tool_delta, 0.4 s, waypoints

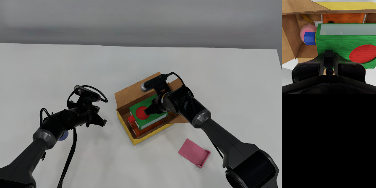R 72 879 356, -18 93 32, -88 -1 -48, 14. L -150 881 334, 30 82 49, -87 2 50, 0. Camera 1065, 1 91 41, 100 -1 0

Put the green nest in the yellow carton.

R496501509500498500486 L500500500
